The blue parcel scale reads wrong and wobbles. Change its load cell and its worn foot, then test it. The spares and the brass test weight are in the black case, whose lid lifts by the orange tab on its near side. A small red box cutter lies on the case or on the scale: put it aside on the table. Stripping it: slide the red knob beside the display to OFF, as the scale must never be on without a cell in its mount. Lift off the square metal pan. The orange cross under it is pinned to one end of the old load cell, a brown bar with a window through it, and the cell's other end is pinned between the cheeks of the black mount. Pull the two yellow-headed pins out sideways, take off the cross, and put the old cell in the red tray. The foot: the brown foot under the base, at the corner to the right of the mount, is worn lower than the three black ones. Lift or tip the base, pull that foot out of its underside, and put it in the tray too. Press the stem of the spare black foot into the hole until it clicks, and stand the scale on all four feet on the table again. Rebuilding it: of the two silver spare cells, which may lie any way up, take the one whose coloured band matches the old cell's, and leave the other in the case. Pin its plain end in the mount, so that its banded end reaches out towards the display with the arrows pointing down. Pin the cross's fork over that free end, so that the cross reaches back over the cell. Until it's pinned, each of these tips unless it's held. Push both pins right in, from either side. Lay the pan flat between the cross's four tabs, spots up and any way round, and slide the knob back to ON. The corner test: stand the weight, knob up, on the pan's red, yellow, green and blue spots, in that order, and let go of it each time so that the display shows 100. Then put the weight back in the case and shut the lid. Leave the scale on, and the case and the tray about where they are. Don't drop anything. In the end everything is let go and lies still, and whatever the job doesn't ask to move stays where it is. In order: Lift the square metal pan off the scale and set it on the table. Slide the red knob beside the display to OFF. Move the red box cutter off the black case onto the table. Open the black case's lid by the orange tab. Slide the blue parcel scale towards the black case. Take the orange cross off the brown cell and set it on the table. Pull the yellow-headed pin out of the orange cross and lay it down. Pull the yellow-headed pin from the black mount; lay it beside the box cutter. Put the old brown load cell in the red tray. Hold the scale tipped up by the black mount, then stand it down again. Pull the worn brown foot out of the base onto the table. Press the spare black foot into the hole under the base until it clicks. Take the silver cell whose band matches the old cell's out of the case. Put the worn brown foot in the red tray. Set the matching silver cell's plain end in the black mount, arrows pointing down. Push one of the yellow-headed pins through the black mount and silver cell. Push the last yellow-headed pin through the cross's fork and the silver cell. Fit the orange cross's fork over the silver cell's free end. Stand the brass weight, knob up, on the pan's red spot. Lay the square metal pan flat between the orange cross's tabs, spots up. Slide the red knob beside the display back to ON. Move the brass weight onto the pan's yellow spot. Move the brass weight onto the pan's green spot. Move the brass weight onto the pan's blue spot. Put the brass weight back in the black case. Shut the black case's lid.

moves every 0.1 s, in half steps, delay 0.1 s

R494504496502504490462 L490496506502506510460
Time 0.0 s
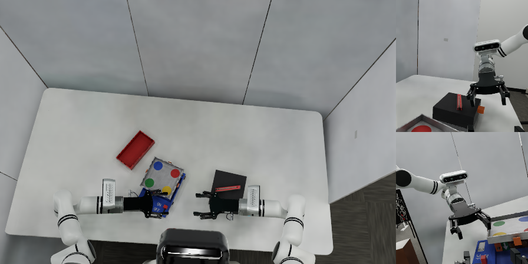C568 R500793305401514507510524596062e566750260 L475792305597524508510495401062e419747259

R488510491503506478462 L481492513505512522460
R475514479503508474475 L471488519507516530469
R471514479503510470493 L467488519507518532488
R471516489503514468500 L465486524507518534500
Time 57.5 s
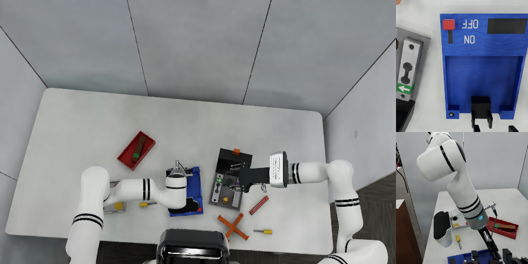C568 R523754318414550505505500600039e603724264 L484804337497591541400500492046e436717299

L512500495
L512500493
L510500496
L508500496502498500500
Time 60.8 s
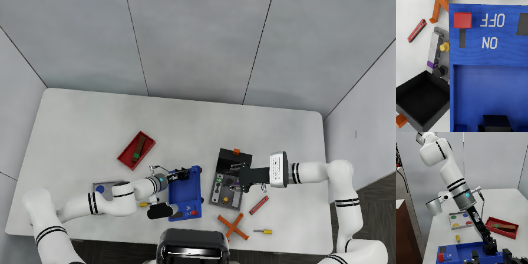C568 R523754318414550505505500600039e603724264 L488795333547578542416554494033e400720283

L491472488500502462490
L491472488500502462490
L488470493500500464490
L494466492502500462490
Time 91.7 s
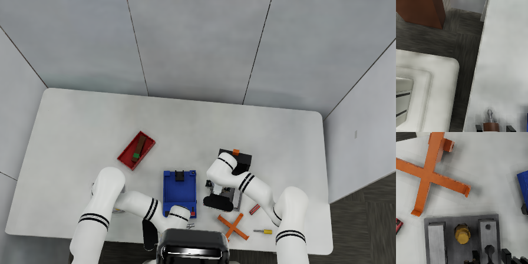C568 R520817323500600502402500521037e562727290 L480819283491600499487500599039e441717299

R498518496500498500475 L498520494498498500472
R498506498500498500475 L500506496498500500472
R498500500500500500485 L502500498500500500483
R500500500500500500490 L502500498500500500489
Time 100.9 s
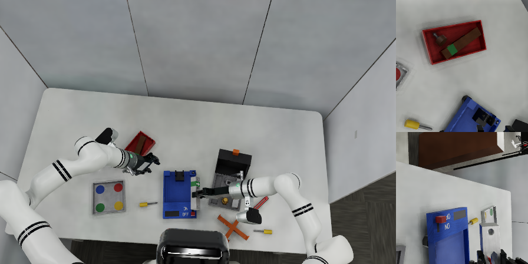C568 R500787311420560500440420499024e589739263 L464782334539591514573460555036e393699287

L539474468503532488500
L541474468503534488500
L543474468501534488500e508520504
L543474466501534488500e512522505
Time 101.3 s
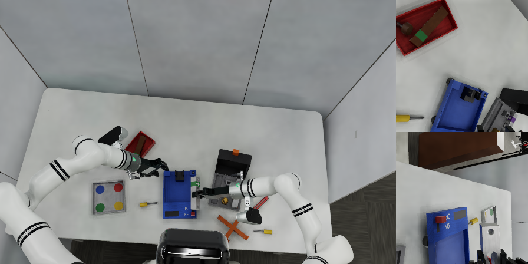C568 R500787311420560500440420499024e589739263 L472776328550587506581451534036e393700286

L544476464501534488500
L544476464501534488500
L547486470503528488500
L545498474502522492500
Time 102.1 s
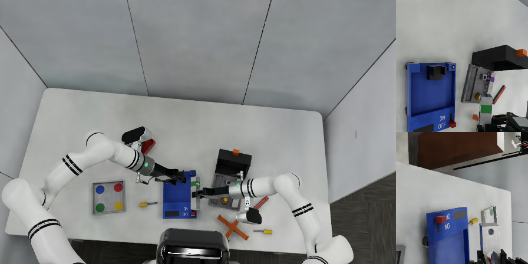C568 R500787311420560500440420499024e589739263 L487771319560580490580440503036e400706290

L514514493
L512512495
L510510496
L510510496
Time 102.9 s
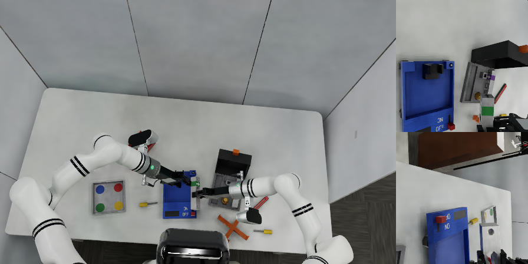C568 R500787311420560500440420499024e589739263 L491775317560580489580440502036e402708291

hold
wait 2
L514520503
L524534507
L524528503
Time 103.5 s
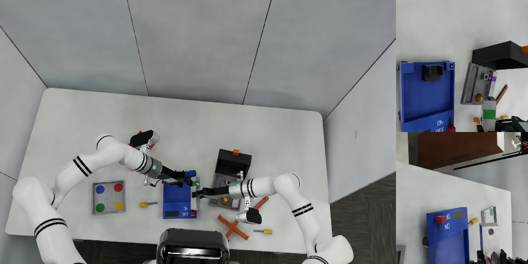C568 R500787311420560500440420499024e589739263 L492778318559580489580441502036e404710292

L520520501
L518520501
L516518501
L514514501
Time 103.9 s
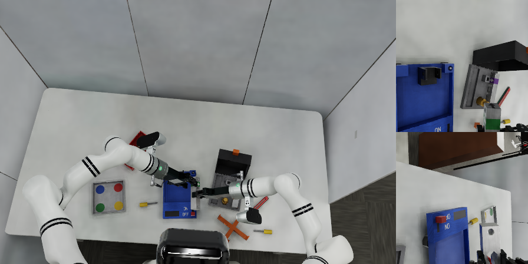C568 R500787311420560500440420499024e589739263 L496783319559580489580440502036e407713293

L510512500
L510510498
L508510498
L508508500
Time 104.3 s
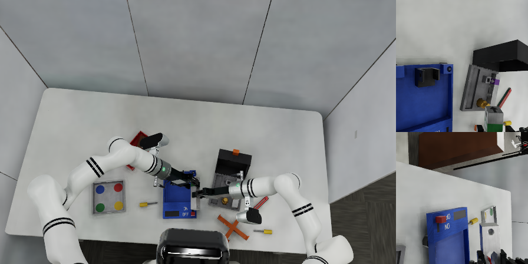C568 R500787311420560500440420499024e589739263 L498785319559580489580440502036e409714293

L508508500
L508508500
L504504498502500500474
L502502498502500500474
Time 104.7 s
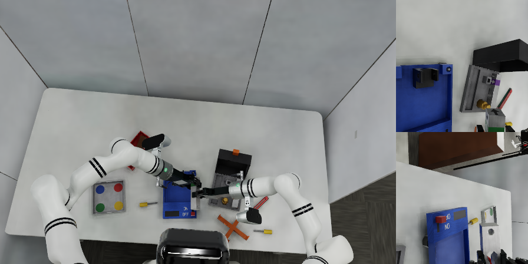C568 R500787311420560500440420499024e589739263 L500787319560580489580440502031e410715293

L500500498500500500484
L500498500500500500490
L500500500500500500489
L500500500500500500489
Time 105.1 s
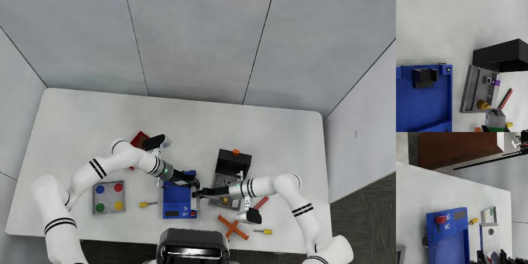C568 R500787311420560500440420499024e589739263 L500787319559580489580440502022e410715293

hold
hold
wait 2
R500500500500500500516
R500500500500500500516
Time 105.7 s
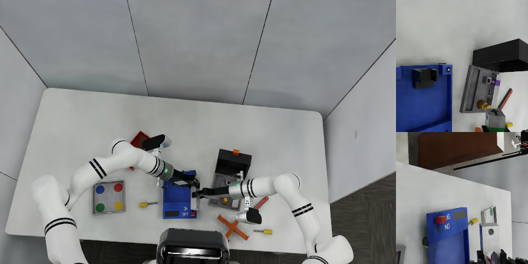C568 R500787311420560500440420499025e589739263 L500787319559580489580440502022e410715293

R500500500500500500511
hold
hold
hold
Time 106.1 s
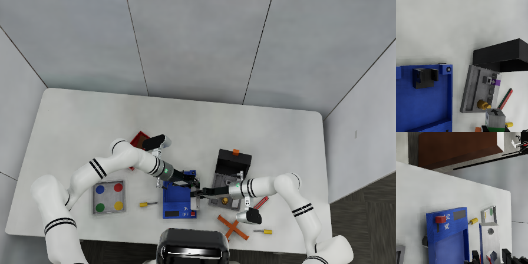C568 R500787311420560500440420499038e589739263 L500787319559580489580441502022e410715293

hold
R526484499498502500500
R550466498
R550474498498502496500
R554488492490512494488 L496500500498490504490
R565494485484520495488 L492500500496482508490
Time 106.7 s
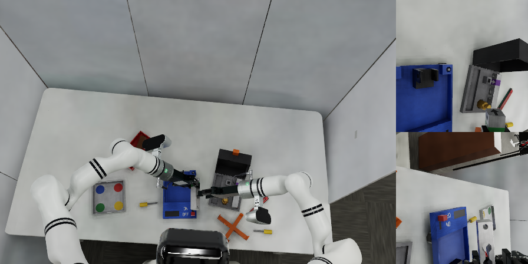C568 R507782310420560501440420502036e593736261 L500787319559580490581441503022e410715293

R556500488486516495492 L492502502498486506490
R547508484484518495500 L488502505498480508490
R551512480478526495500 L486502503497470512490
R559520479476530491500 L484502503497468514490
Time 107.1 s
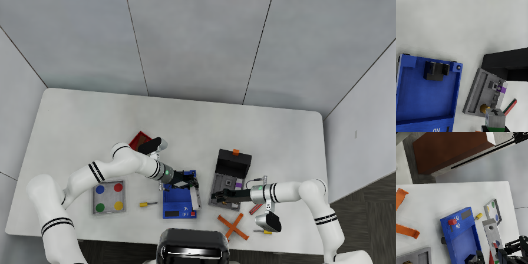C568 R518782307422563504439423521026e599734254 L498787318555583496582446519022e408713293

R557520479476528491500 L484502507497468516490
R557518479476528493500 L486502507499470516490
R559518477476528493500 L486500503499470516490
R557518475476528493500 L484502503497470514490
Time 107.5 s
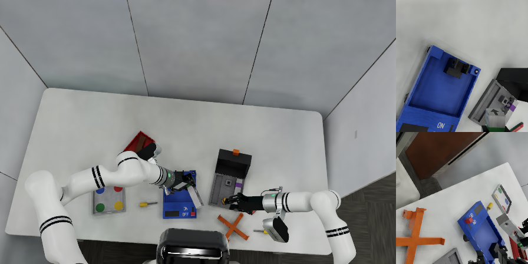C568 R529785303427568508443433548026e603732245 L495788319545589506579457543022e408709295

R557518477476528491500 L486502505497470514490e523502511
R557518477476528491500 L486502501495468514490
R557518477476528493500e507492470 L494502496493470512490
R557518475474528493500e507492472 L494502498491470512490
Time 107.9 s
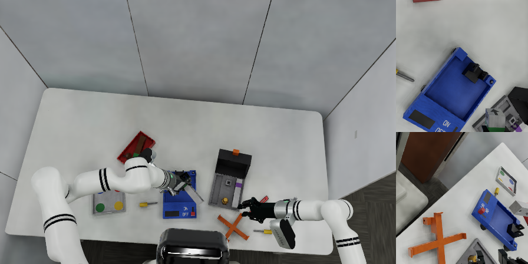C568 R540789299432573511453446570026e606729239 L492788319533594511570467564022e412708297

R555518476474528493500 L494504500488468511490
R559518477476528491500 L496504500488468507490
R559518475476528491500 L496504498486468505490
R559524475474528493500 L496504496484468503490
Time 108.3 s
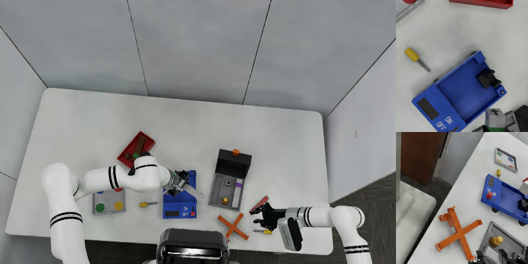C568 R551792294438578510468463587026e608727234 L490789319524596510553478582022e418708299

R561528475474528493500 L496504496484468503490
R557536477476528493500 L496506496484470503490
R557544477478526493500 L498504496486472503490
R539532484484516495500 L498504496490480502490
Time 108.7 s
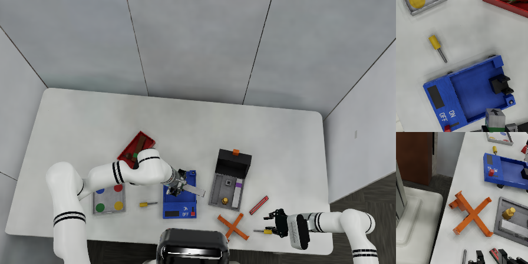C568 R563799290443582508486481597026e609725231 L489790319521598505531489594022e421708300

R535534486486516495500 L500504496490484502490
R543544486484520495500 L498504498488478503490
R539544486484518495500 L498502498490480502490
R532538489486514497500 L498504496488476503490
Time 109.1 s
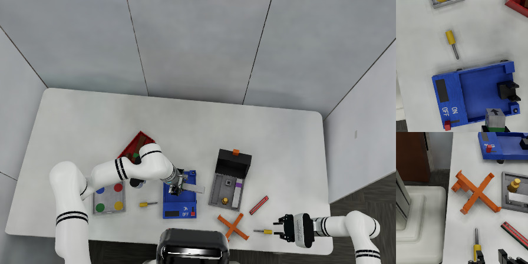C568 R572807286447585505499493600026e609725231 L488790319519598500516497599022e423709301

R530536493488514497500 L498504496484468503490e516514499
R518522495494508498500 L496504496484466505490
R504504500 L494508494484468505490
R498498502 L496506496484468503490
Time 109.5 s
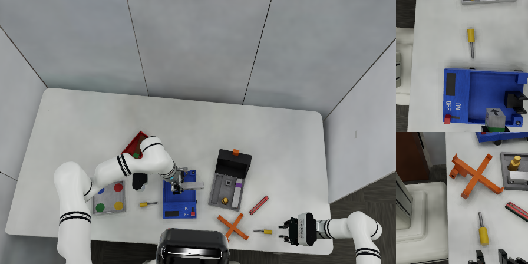C568 R577813285449586503507500600026e608726233 L487791319517598494492507599022e425710301

L498504496484466503490
L498506494488466503490
L498508496492466500490
L498510496494464498490
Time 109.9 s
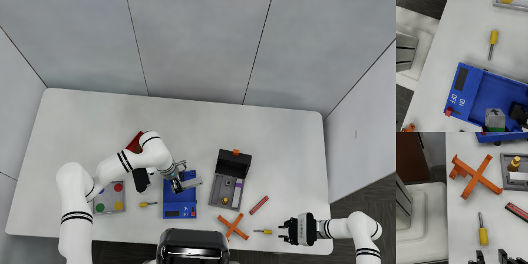C568 R577813285449586504507500600026e608726233 L486792319518598489467516593022e426711300

L498510498496464498490
L498508500498464500490
L496508502500464500490
L498508502502464498490
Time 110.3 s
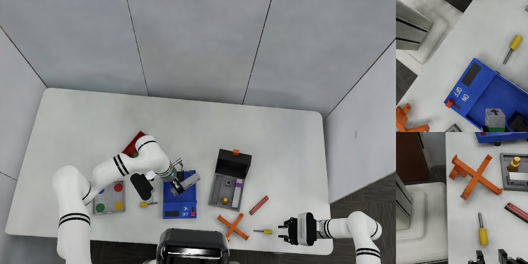C568 R576813285449586504507500600026e608726233 L486794318521598492442519579022e423714299

L496510502500462498490
L496510502500464500490
L496510502500464500490
L500510500500464498490e493530482
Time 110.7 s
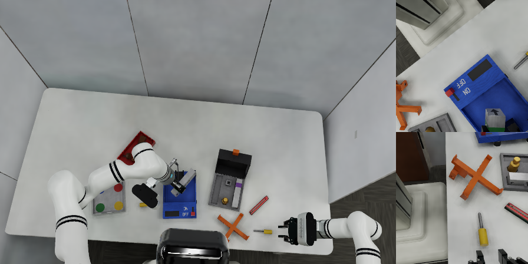C568 R576813285449586504507500600026e608726233 L485795319523597499422519560022e420717296

L498512498500464498490e495532480
L498512494498464500490
L498510496498466500490
L500510498500466498490
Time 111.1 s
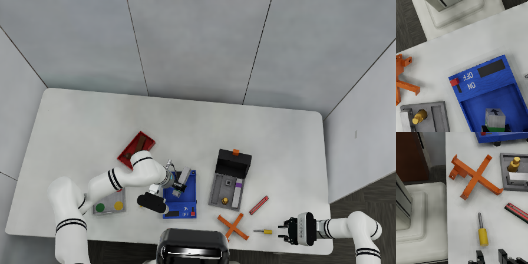C568 R576813285449586504507500600026e608726233 L485797319523597505409520535022e419722293

L498510498500464498490
L498516496498466500490
L500520496498470500490
L500516496500482500490
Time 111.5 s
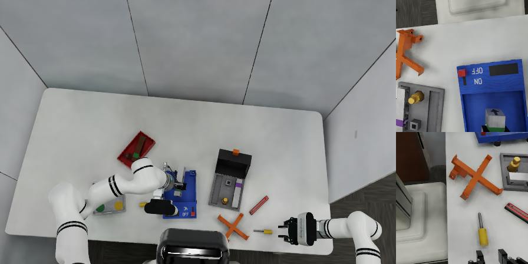C568 R576813285449586504507500600026e608726233 L485799320522597511403521509022e419725290

L500514496500490500490
L500512498500492500490
L502512498500494500490
L502514498500494500490
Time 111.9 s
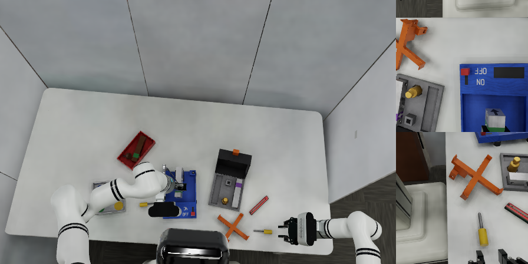C568 R576813285449586504507500600026e608726233 L484801319521597512402521501022e419728288

L502514498500492500490
L500510498500494500490
L502506498
hold
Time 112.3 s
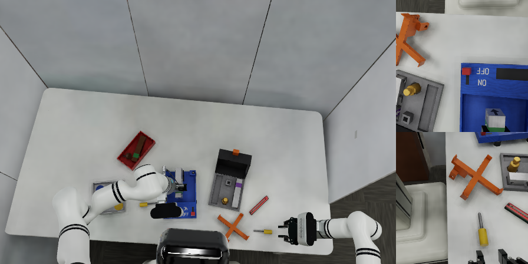C568 R576813285449586504507500600026e608726233 L484803319520597513402521497022e420729287

hold
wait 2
R482516501 L498504500
R464532502 L498508500
R458538502 L496510500
